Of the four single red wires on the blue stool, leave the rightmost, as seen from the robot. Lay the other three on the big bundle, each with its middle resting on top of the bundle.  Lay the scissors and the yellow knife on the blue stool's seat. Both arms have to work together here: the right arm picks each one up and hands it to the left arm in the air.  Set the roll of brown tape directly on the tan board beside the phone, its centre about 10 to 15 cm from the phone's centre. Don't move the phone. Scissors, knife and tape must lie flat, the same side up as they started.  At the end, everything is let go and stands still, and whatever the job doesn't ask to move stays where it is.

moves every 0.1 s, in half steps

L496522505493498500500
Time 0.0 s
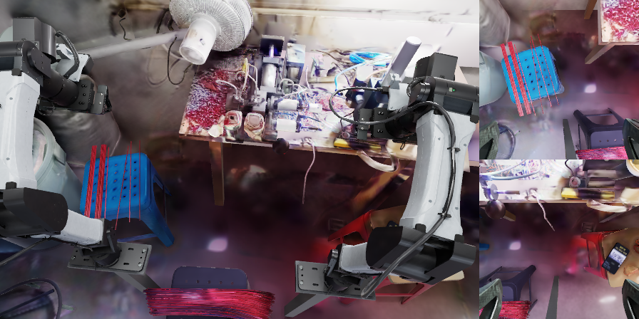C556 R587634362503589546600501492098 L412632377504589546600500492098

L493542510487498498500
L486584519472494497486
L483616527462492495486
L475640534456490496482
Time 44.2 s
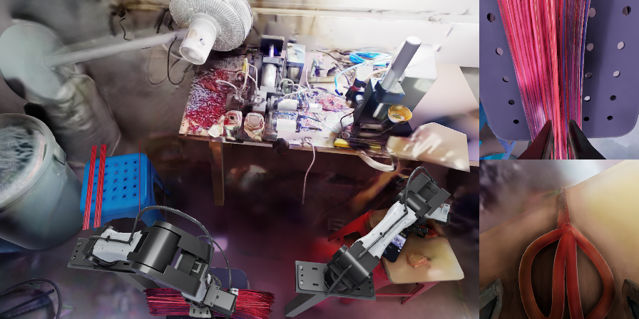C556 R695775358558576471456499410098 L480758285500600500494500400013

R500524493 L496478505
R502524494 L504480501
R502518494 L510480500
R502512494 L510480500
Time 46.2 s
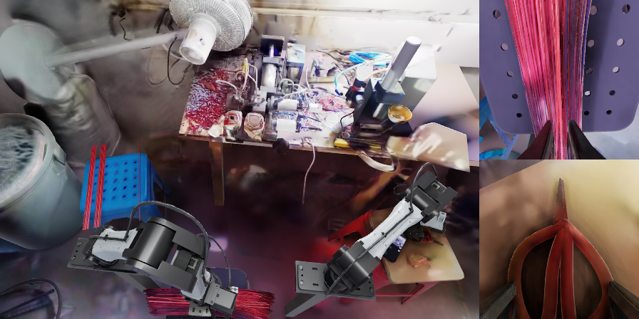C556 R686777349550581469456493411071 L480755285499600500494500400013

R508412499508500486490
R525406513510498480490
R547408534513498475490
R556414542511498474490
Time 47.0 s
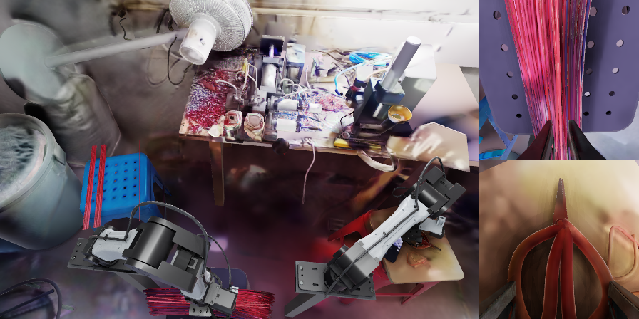C556 R681772345549581469456493410071 L480755285499600500495500400013

R550434536507500480490
R542446528506500482490
R527468514501500488490
R506494499
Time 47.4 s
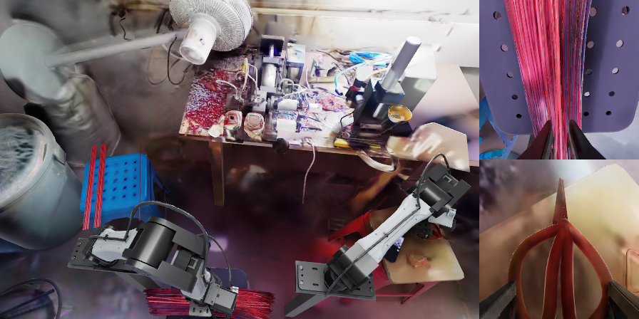C556 R689763350557578473455501411071 L480755285499600500495500400013

R493510493
R490514493
R489514495
R489514495
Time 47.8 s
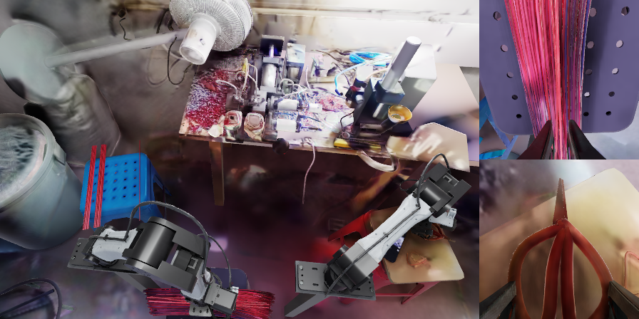C556 R689763349557577472455500410071 L480755285499600500495500400013

R491514496
R491514496
R491514496
R492512497
R492512497
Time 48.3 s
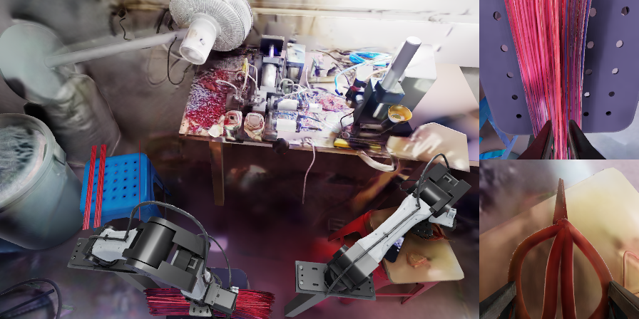C556 R689763349557577472456500410071 L480755285499600500495500400013

R474510499494492508490 L502494518496500499500
R456506500492484514490 L506488536492498497500
R417500499485466524490 L513476571487498491508
R393486505482452532490 L518464592483502483508
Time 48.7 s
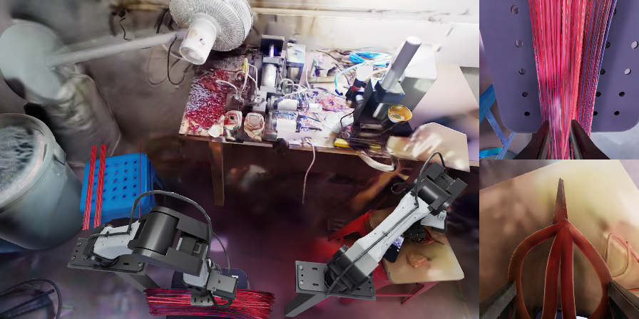C556 R677768345551580469465486407071 L479755293499600497501497400019

R384460520487438535490 L535448609479506468512
R391438542495430534490 L549442617477510456508
R389436548501422533490 L556438621482514446511
R380446544502418536490 L556438621488518442507
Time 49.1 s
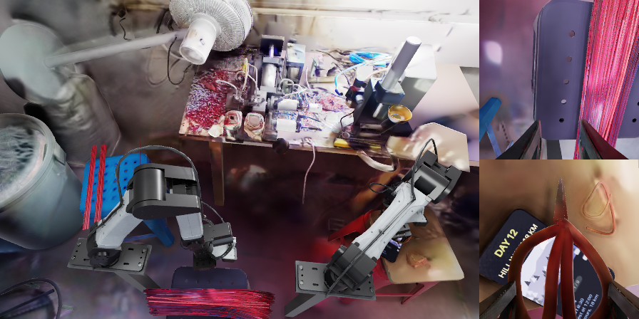C556 R655763346542587476502473404071 L483748315516598487508486401033

R373458537503416537490 L555436619497524436511
R366466532504416540490 L558434621502526432508
R365468534509414539490 L558432618510528431500
R366468536512414538490 L559430616516530430500
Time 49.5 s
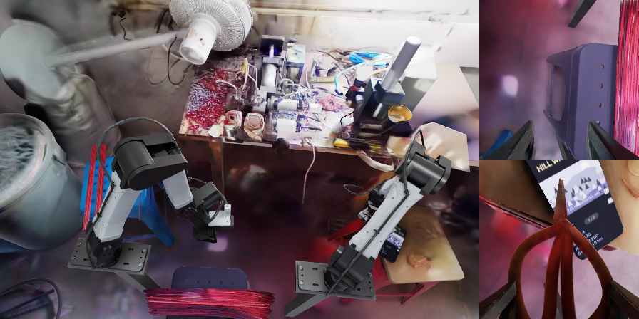C556 R633759346530594488546474415071 L487742336541590486503483401042

R363470537516414539490 L561432603522532435500
R363472537518414540490 L563434594524530439500
R361474533521412540490 L551448566523528450500
R357474531524412539490 L538460547519524460500
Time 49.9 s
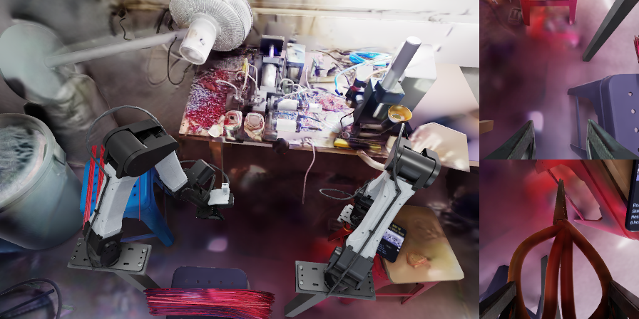C556 R612756347515599500581488443071 L493735352562578491493494400042

R356472529526412539490 L526476519511520474500
R356472529528412540490 L519482504508516481500
R356470529531412539490 L518484498505514486500
R357468528532412538490 L516486499505510489500
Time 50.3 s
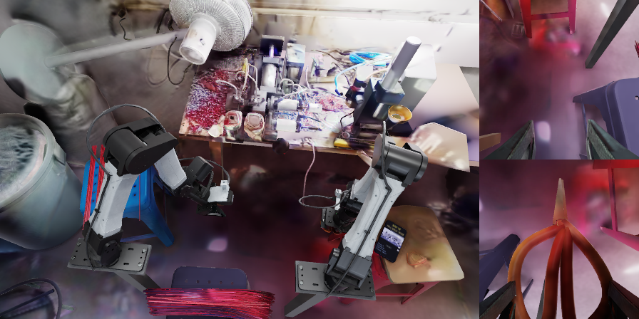C556 R591755348497600509599505484071 L495733354566575490488497401042

R355466524534412539490 L513488499504508491500
R356464522534412539490 L511490498503508492500
R357464521536414538490 L510490500503506492500
R357462518536414538490 L507494500502504494500
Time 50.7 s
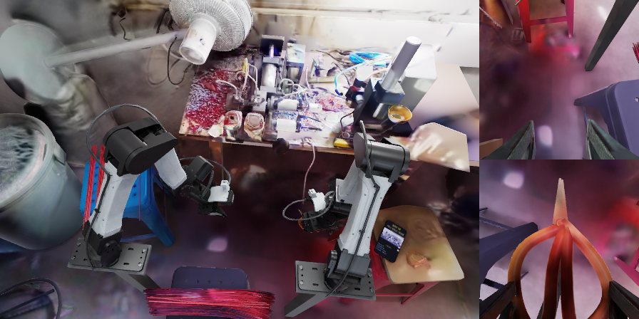C556 R571752349478597513594517529071 L496732354568573489485498401042

R357460513538414540490 L504496501
R359456514540414541490
R360454510541416539490
R359454507541416539490
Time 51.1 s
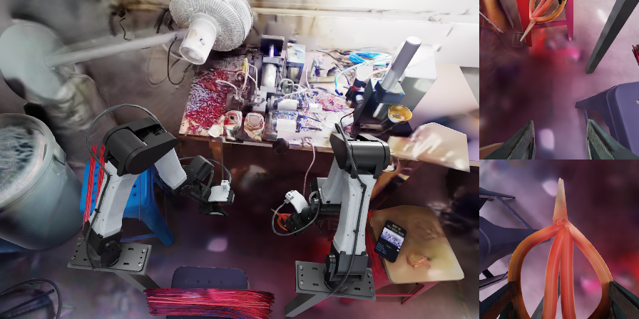C556 R553750350461591513570519569071 L497732354569572489485499401042

R361454501541418539490
R367452500541420539490
R381454501538428537490
R391458501533436536490
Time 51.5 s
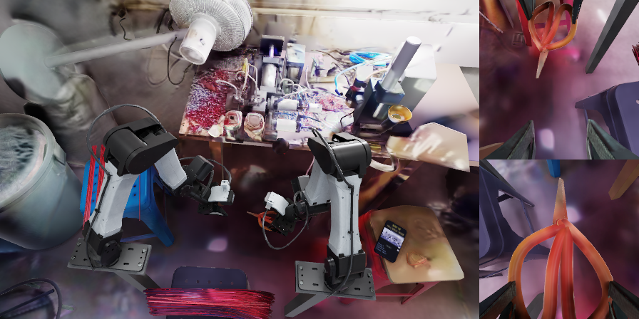C556 R535746351447584511535510593071 L497732354569572489485499401042

R414462497527450531490
R428468490519460528490
R452474485510474524490
R467478484502484521490
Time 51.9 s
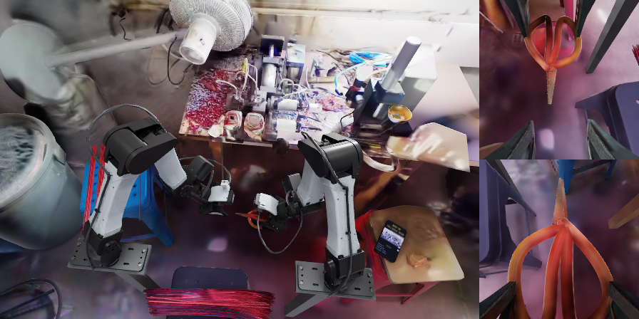C556 R527744352441580510518501598071 L496732354569572489485499401042

R478480486499490519490
R481482486497492518490
R481482486497492518490
R481482486496494519490
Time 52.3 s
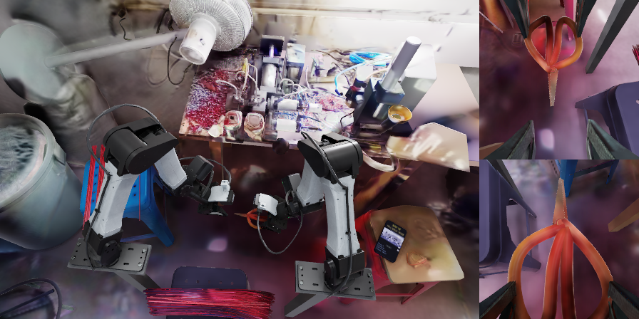C556 R527744352440579510516500599071 L496732354569572489485499401042

R482484487496494516490
R487486488495496514490
R491492489496498509490
R494494491498498506490
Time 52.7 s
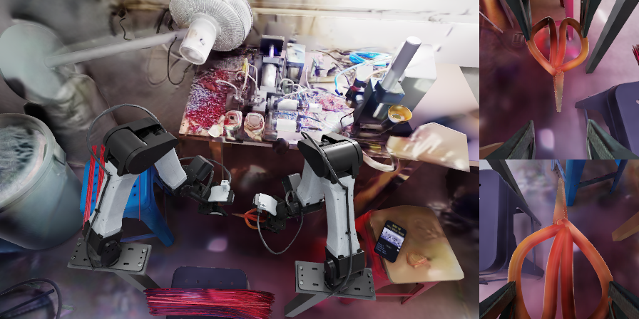C556 R524742350435576507513502599071 L496732354569572489485499401042

R499498494
hold
hold
hold
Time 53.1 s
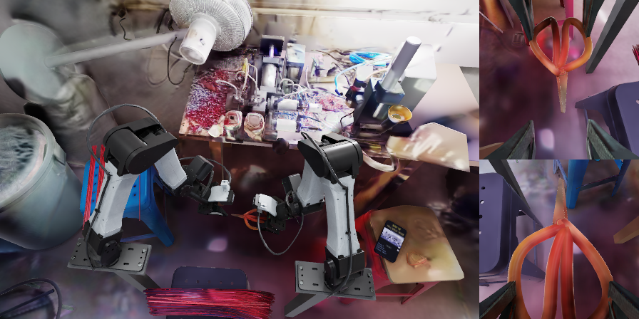C556 R524742350434575507513502599071 L496732354569572489485499401042

hold
L515516496499500502500
L531532491498500503500
L544540490
L555536492502502501500
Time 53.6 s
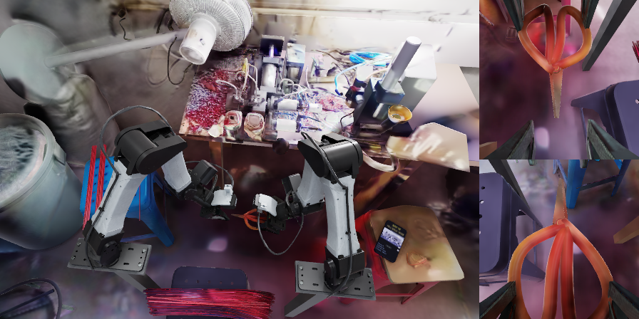C556 R524742350434575507513502599071 L499738352566574486484496401042

L552526500
L550524506
L534512507504496498500
L524504505
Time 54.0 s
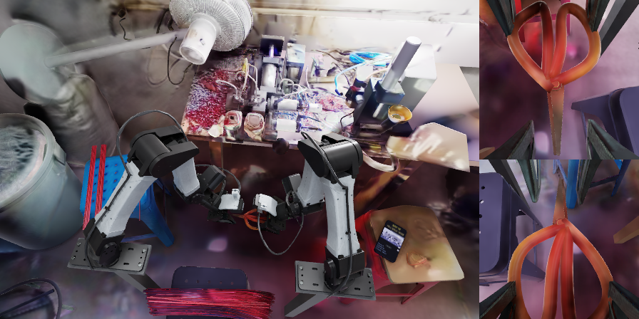C556 R524742350434575507513502599071 L504743351566574486484496401042

L515494506
L515494506
L514494505504500498460
L515494503504500498460
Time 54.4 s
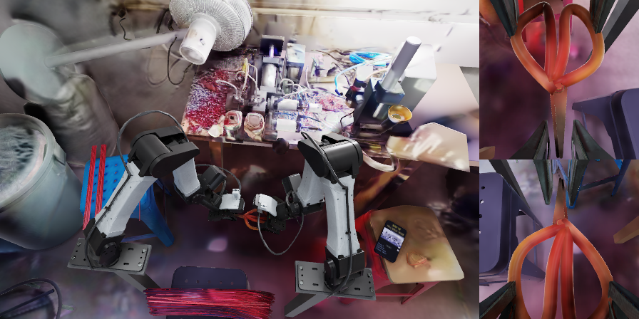C556 R524742350434575507513502599071 L504743352566574487485496401014

L512494504504500498480
L510494503502500497493
L510494503502502497493
L510494503502502497493
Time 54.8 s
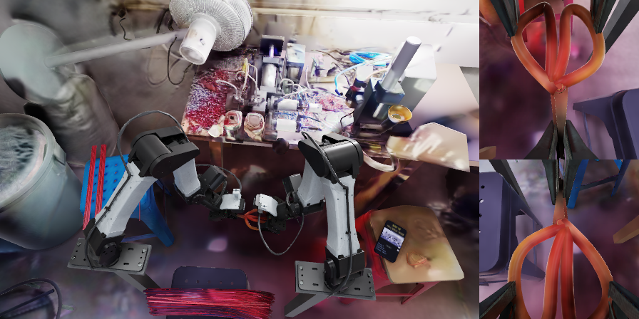C556 R525742350434575507513502599071 L505743352566574488485497401008

L509494504
L509496501
L507496500
L506496502
L506496502
L506494502
L506494502
L504494501
L504494501
L506494502
L504494501
L504494501
L504496501
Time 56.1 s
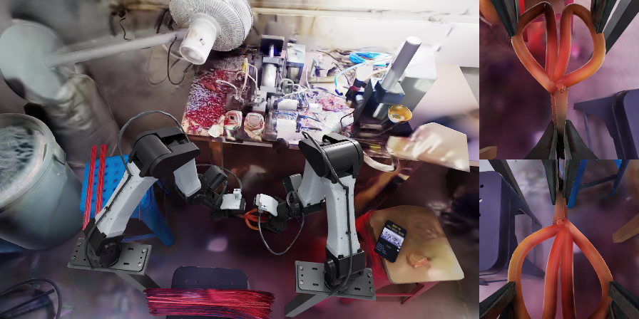C556 R525742350434575507513502599071 L505743352566574488485497401008

R497500500498502499527 L504494501
R497500500498502499527 L504496501
R499500502500500500524 L504496501
L488504496
